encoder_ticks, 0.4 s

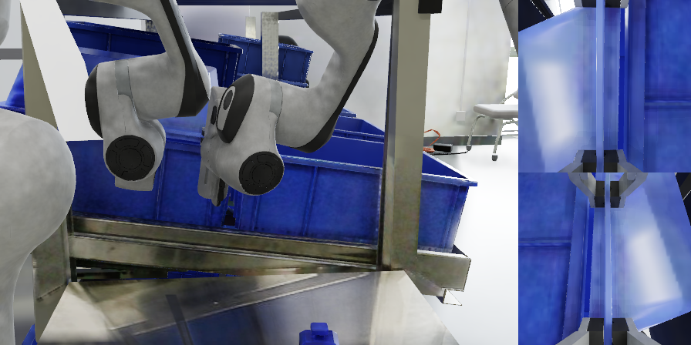R joints 30 27 4 -111 -158 129 127, 642 79 242, 96 29 2, 3 -15 99, 5. L joints -22 16 10 -129 162 125 -29, 648 196 259, 100 3 -2, -2 15 -99, 5. Camera -470 73 451, 97 -8 -24, -8 -100 0
2394,2354,2088,789,249,3513,3498,5,1795,2228,2162,576,3892,3474,1722,5

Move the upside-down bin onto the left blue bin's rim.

2397,2361,2087,774,262,3486,3498,0,1792,2241,2159,578,3893,3464,1719,0
